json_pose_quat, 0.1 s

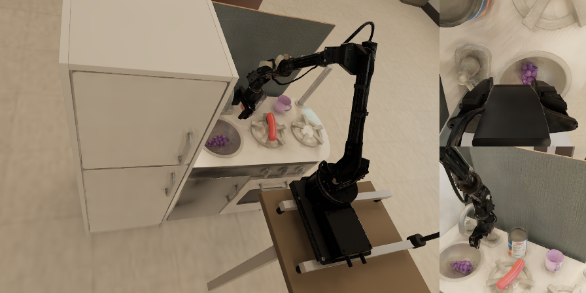R 338 95 76, -4 12 -99, -99 -17 2, 51. Camera -195 502 700, 49 -39 -78, -21 -92 32
{"arm": {"position": [0.338, 0.095, 0.076], "rotation": [0.031, -0.762, 0.644, 0.054], "gripper": 0.051}}

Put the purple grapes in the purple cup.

{"arm": {"position": [0.314, 0.096, 0.061], "rotation": [0.050, -0.761, 0.642, 0.071]}}
